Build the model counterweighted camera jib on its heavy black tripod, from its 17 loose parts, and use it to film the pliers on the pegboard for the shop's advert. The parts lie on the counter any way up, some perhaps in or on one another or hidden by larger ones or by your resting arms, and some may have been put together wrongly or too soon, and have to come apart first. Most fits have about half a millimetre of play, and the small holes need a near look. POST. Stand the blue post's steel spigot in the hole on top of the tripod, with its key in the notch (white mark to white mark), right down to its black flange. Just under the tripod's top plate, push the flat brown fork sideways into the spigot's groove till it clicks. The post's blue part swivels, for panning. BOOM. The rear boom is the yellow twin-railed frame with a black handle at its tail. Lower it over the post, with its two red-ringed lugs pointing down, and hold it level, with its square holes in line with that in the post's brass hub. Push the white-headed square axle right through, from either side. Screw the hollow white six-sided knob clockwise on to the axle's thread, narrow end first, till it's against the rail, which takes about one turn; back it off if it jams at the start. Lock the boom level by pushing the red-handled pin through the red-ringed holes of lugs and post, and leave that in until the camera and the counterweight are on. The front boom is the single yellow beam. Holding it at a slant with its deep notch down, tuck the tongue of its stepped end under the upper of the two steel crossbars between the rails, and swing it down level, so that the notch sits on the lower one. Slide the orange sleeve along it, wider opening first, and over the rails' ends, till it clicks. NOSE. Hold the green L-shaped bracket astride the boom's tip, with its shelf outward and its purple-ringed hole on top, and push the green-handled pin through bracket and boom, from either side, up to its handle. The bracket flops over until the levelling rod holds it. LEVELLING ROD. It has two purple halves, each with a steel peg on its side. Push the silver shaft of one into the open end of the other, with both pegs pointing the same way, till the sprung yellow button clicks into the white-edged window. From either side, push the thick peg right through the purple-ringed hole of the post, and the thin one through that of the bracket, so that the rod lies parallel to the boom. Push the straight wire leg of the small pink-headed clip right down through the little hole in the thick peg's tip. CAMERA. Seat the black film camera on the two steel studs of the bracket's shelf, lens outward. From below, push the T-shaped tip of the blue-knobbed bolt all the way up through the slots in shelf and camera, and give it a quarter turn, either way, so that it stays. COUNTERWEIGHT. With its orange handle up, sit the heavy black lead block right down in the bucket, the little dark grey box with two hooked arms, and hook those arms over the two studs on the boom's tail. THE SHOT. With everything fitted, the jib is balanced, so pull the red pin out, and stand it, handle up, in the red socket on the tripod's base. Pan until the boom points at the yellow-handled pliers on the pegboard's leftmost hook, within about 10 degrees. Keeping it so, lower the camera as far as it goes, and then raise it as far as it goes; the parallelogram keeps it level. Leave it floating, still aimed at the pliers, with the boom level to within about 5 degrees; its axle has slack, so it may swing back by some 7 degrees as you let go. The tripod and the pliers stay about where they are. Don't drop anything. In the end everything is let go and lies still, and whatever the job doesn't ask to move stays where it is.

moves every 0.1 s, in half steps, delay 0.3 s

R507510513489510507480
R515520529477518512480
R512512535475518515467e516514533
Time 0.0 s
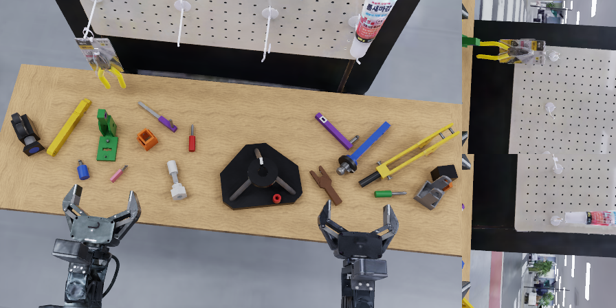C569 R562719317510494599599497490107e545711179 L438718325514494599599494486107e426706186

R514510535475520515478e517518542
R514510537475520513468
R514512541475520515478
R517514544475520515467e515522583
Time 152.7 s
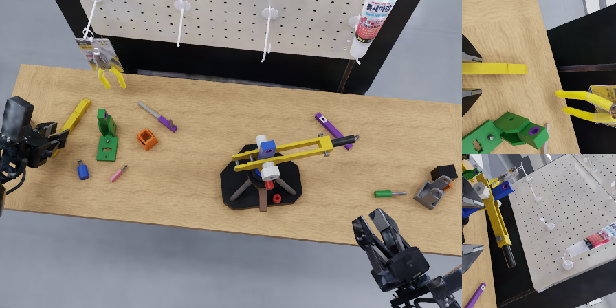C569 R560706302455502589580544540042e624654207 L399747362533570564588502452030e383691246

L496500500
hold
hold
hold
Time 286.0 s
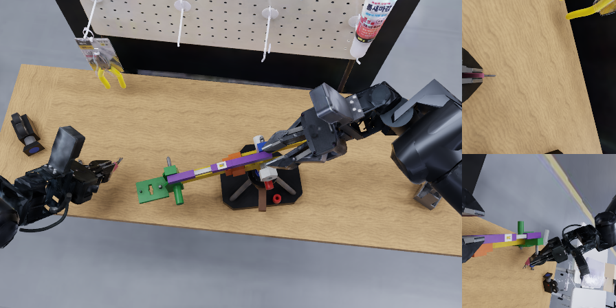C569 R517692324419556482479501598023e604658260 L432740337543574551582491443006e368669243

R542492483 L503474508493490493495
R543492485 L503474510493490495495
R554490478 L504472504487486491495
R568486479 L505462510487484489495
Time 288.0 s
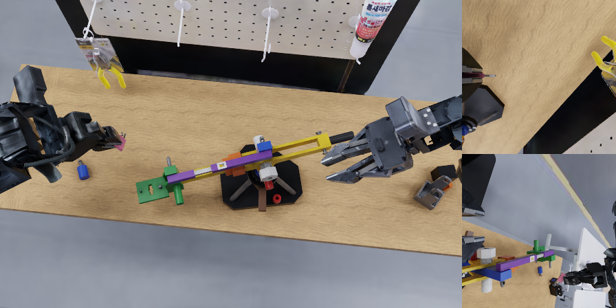C569 R540686316419556482478501598023e615656246 L444705339548583529576444534006e374671254

L550466499478476482495
L556468496478476484495
L560472494478478484495
L564472495478478482495
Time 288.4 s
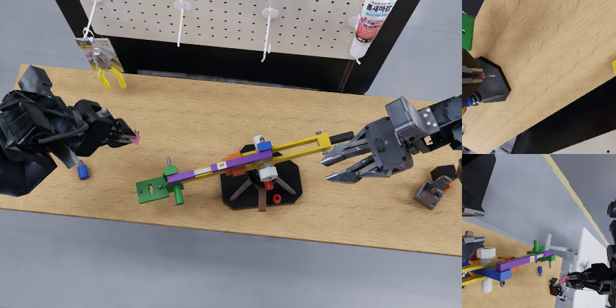C569 R540686316419556482478501598023e615656246 L452699339552582524560445558006e378676258

L566472493478478484495
L570474493478478484495
L574474494478478484495
L576476494478476484495
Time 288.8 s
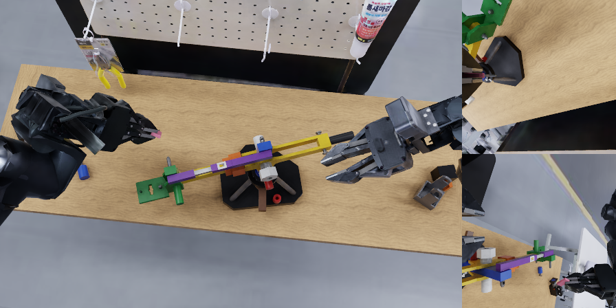C569 R540686316419556482478501598023e615656246 L464694338557580520541452577006e385681263

L578474492478476482496
L578476492478478482495
L578476492478478484495
L578476494478478484495
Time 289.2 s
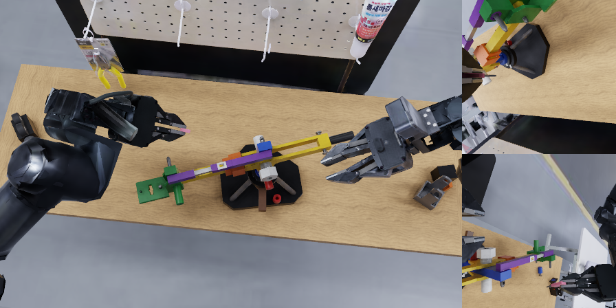C569 R540686316419556482478501598023e615656246 L477691337562576517519463591006e395685270

L580474494480478484496
L576476494478478484496
L570478493480480486495
L548484497489488489496
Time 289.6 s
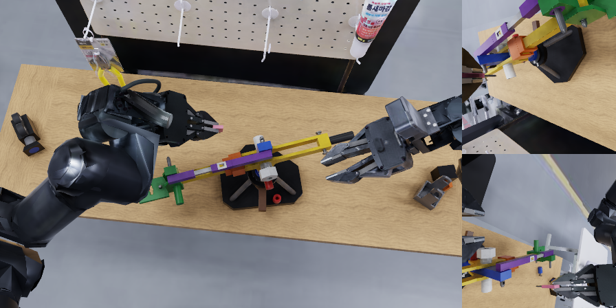C569 R540686316419556482478501598023e615656246 L492687336567572517498479598006e409687278

L540494496491490491495
L534502500487488493495
L534504496489492493495
L518500500496494496495
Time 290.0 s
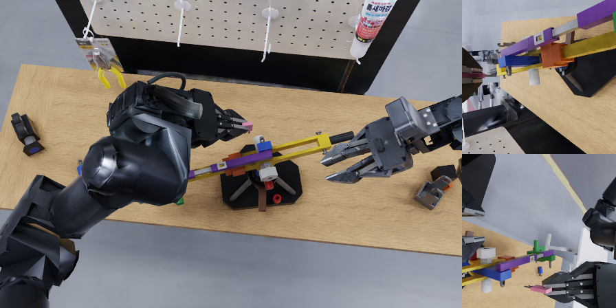C569 R540686316419556482478501598023e615656246 L504684335571568517484492598006e422687282

L506508499
L502514502
L502518500
L502516500
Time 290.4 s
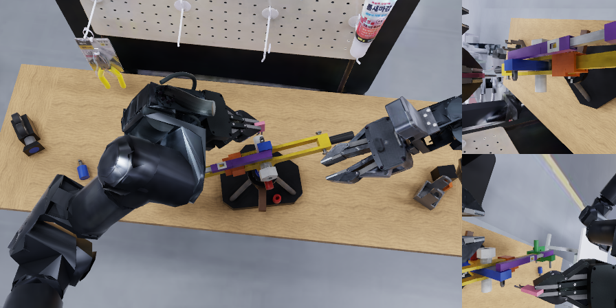C569 R540686316419556482478501598023e615656246 L509685335573566517478498598006e428688282

L502514500
L502514500
L502512502
L500506502
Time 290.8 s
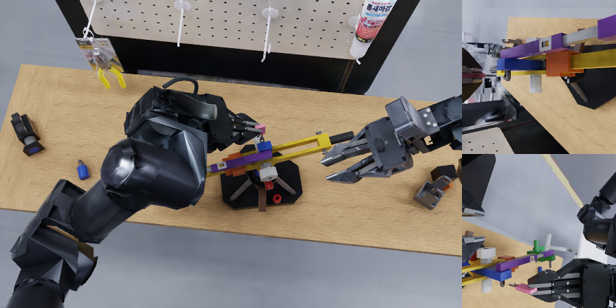C569 R540686316419556482478501598023e615656246 L509688335573567518478498598006e428690281

hold
hold
hold
L500500500500500496495
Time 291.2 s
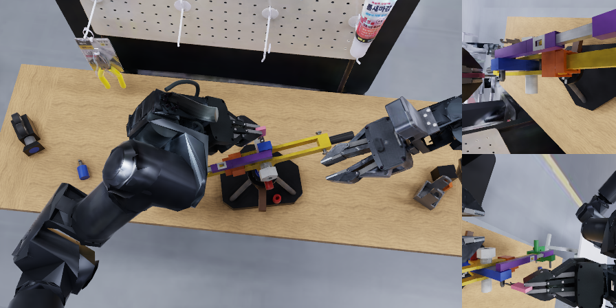C569 R540686316419556482478501598023e615656246 L509690335573566517478499598006e428692280

L498502500
L500504498
L502504498
L502504500
L502504500
L500506500
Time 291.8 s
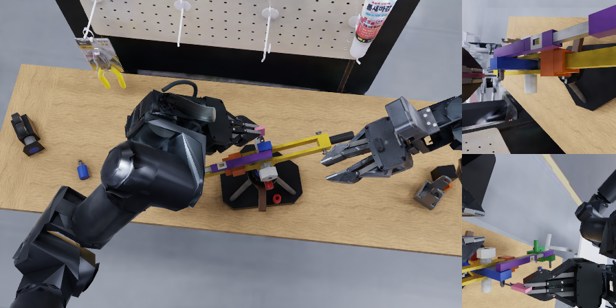C569 R540686316419556482478501598023e615656246 L509691335574565517478499597006e428693279

L500506498
L500506500
L502504500
L502504500
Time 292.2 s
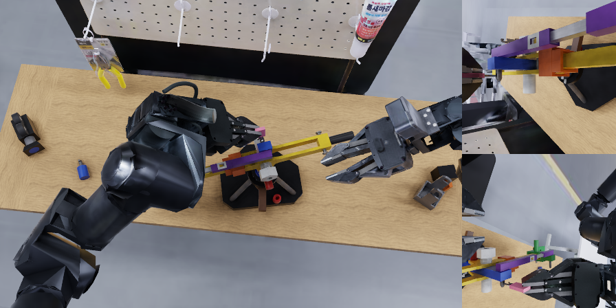C569 R540686316419556482478501598023e615656246 L509692335574565517478499598006e428693278

L502506500
hold
hold
hold
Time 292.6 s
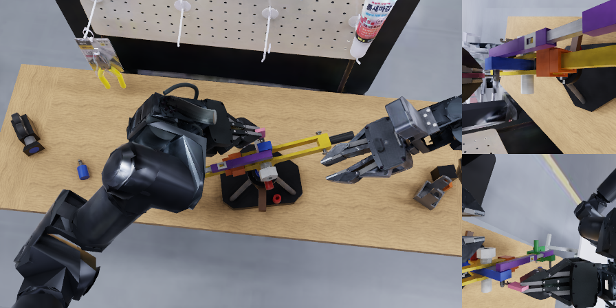C569 R540686316419556482478501598023e615656246 L509693335574565517478499598006e428694278

hold
L500500500500498498495
hold
L500504500
L500506500
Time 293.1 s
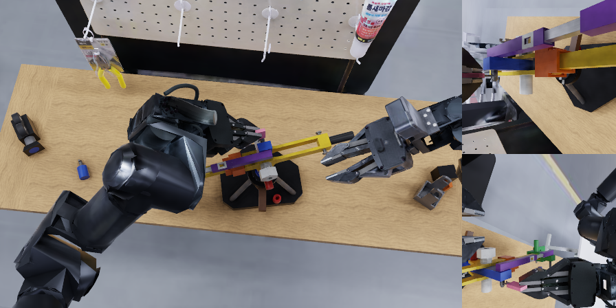C569 R540686316419556482478501598023e615656246 L509693335574565517478499597006e428694277

L500508500
L502508500
L502508500
L500510498
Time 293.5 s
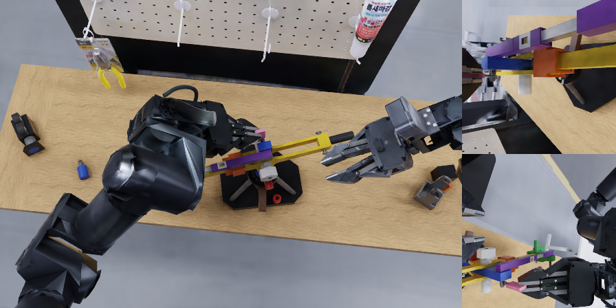C569 R540686316419556482478501598023e615656246 L509694336574565518477499597006e428695276

L500510500
L500510500
L500506500
hold
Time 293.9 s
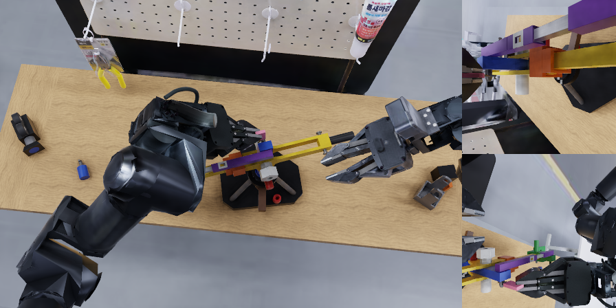C569 R540686316419556482478501598023e615656246 L510695336574565518477499597006e429696276

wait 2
L500500500500500500514
L500500500500500500512
L500500500500500500510
hold
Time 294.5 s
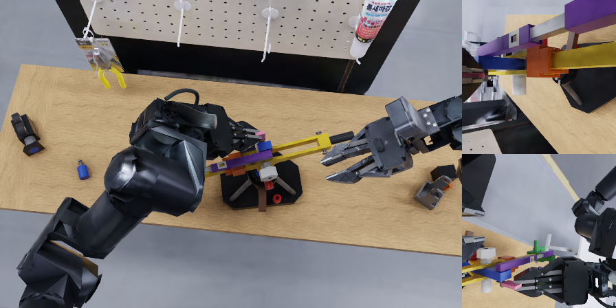C569 R540686316419556482478501598023e615656246 L510696336574565518477499597007e429697275

hold
hold
hold
hold
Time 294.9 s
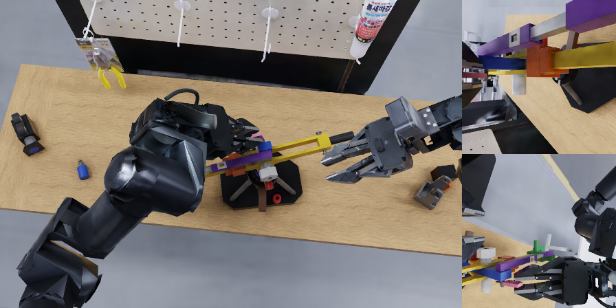C569 R540686316419556482478501598023e615656246 L510696336574565518477499597017e428696275

hold
L490490497
L479482494
L461470494
L451464493500498500500
L436480505504486498506
L429498512506476495506
L436512507502478496500
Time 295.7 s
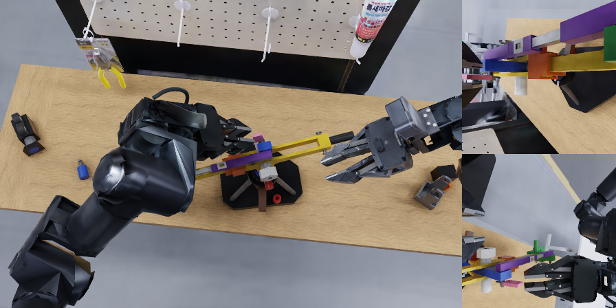C569 R540686316419556482478501598023e615656246 L506693334574565517478500597017e426695276

L440516506500478496507
L433520511502472496506
L439518511502474496500
L441520508502476496507
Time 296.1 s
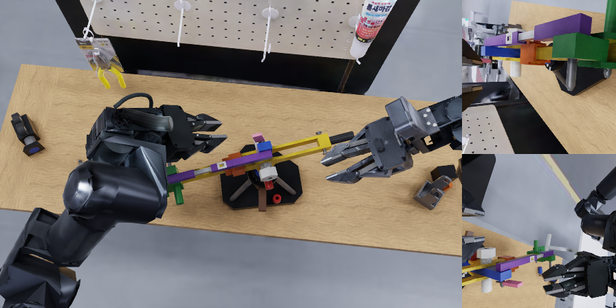C569 R540686316419556482478501598023e615656246 L492691336573562530463498593023e419698270

L435520511501474494506
L443520508501476494500
L443520508502476496507
L437520509502474496507
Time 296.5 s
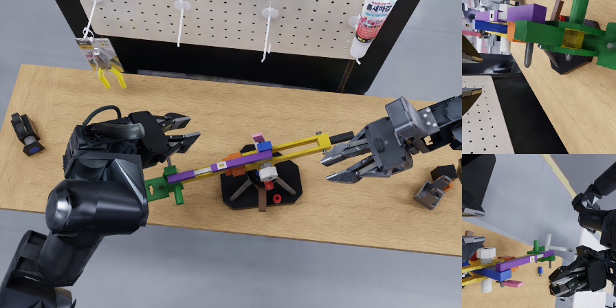C569 R540686316419556482478501598023e615656246 L480694339568559543448497585029e417703263

L441520510502476496505
L443522508499476494507
L437524511499472494506
L441522510500474496500
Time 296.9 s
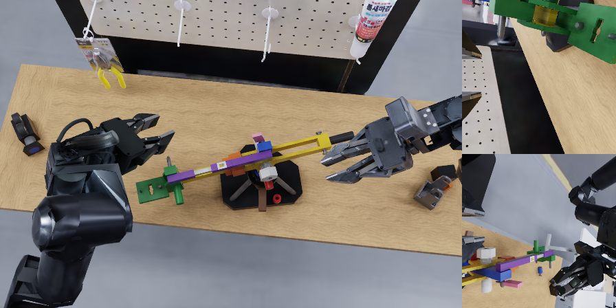C569 R540686316419556482478501598023e615656246 L466698342559556558431498572038e418709253

L445524508500476496507
L439526511500474498506e533514470
L441530508498474498500
L447532510496476496500
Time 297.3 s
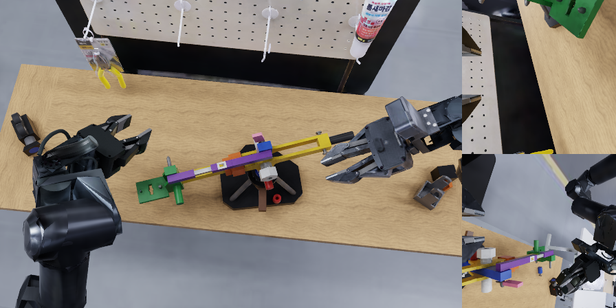C569 R540686316419556482478501598023e615656246 L453703345549554569419500558045e422712246

L439532511498474496500
L441530510498474496500
L443534510496474496500
L441532512496474498500
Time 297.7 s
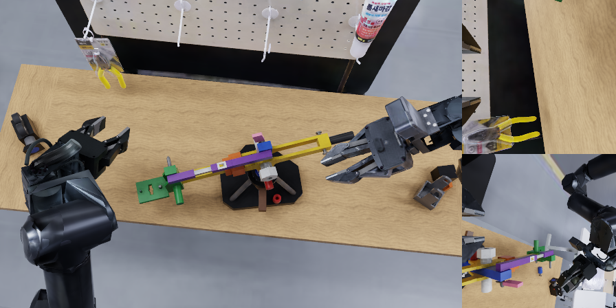C569 R540686316419556482478501598023e615656246 L442708347537554575410501544049e427714242

L443532510496476498500e506500499
L443532512496476498500e502500502
L437536509494474501500
L445536510494476499500
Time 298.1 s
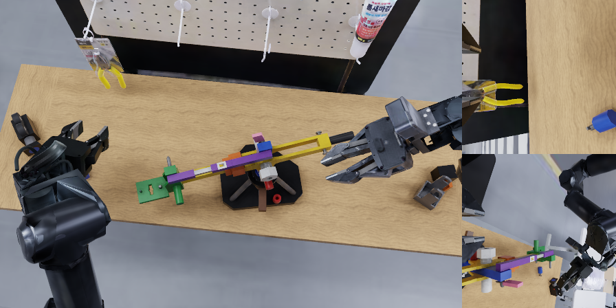C569 R540686316419556482478501598023e615656246 L428715350521556580403503523049e433715240

L447534512494476499500
L441536512494474499500
L445536512494476499500
L443536512492476499500
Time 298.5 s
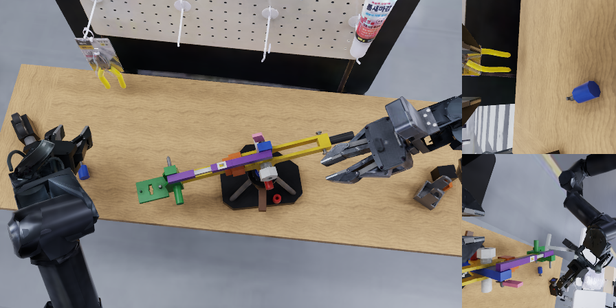C569 R540686316419556482478501598023e615656246 L415723352506559581400503504049e433715241

L443536512492476499500
L445534512494476499500
L445536514494476499500
L445536514494476499500
